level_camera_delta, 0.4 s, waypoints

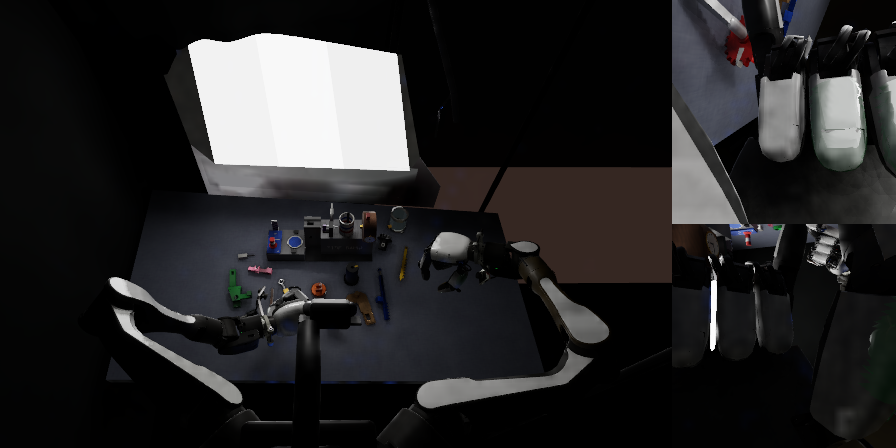R 271 964 481, -50 70 -51, 71 -1 -70, 30, tips 30 100 69, 32 45 75, 19 75 5, 35 73 -7, 50 72 -24. L -104 1072 473, 14 91 39, 98 -19 8, 45, tips 38 -113 67, 38 -44 70, 19 -76 8, 34 -74 -5, 46 -74 -24. Camera 1137, 1 82 57, 100 -2 0

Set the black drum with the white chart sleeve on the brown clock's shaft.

R500500500500500500498t500501500i500500500 L592421608464470493510t500499500i500501500
